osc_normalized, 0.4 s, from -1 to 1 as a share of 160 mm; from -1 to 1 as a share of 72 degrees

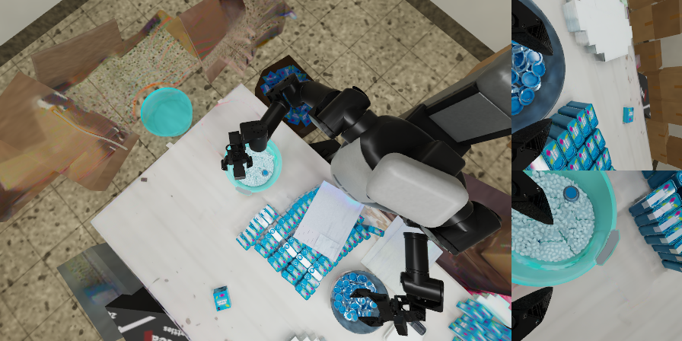R 327 -391 181, 23 16 -96, 81 -58 10, 92. L 381 443 183, 75 -33 -57, -40 -92 0, 92. Camera 361 -219 1190, -10 -10 -99, -72 69 0

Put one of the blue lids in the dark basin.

[-0.208, -0.221, 0.005, -0.131, 0.117, 0.331, -1.00, 0.000, 0.000, 0.000, 0.000, 0.000, 0.000, -1.00]
